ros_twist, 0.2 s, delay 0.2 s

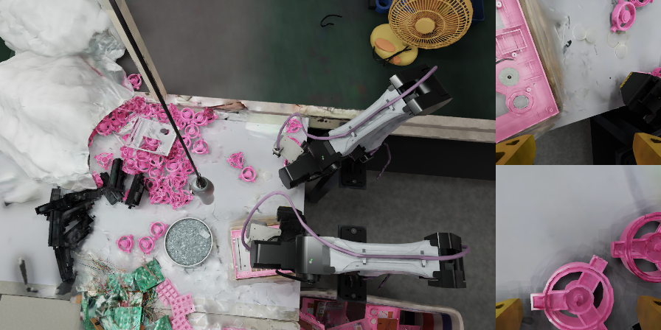R 182 -112 24, 27 -24 -93, -51 -86 7, 73. L 219 93 158, 17 -46 -87, -6 -89 46, 62. Camera 295 203 1088, 2 -27 -96, -100 -8 0

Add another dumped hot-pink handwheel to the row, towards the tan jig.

right_twist: {linear: {x: 0.095, y: 0.000, z: 0.068}, angular: {x: 0.18, y: -0.05, z: -0.64}}
right_gripper: {position: 0.080}
left_twist: {linear: {x: 0.000, y: 0.000, z: 0.000}, angular: {x: 0.00, y: 0.00, z: 0.00}}
left_gripper: {position: 0.063}
